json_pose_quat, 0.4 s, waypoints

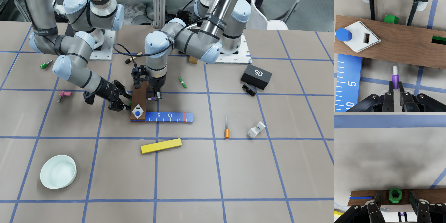R 389 -130 23, 0 67 -74, -100 0 0, 55. L 364 -6 35, 1 0 -100, -99 -16 -1, 12. Camera 891 -2 803, -51 5 -86, 1 100 5
{"right": {"position": [0.389, -0.130, 0.023], "rotation": [0.252, -0.661, 0.660, 0.254], "gripper": 0.055}, "left": {"position": [0.364, -0.006, 0.035], "rotation": [0.004, -0.761, 0.648, -0.002], "gripper": 0.012}}

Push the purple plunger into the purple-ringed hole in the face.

{"right": {"rotation": [0.252, -0.660, 0.660, 0.254], "gripper": 0.056}, "left": {"position": [0.389, -0.006, 0.024], "rotation": [0.004, -0.707, 0.707, -0.002], "gripper": 0.000}}
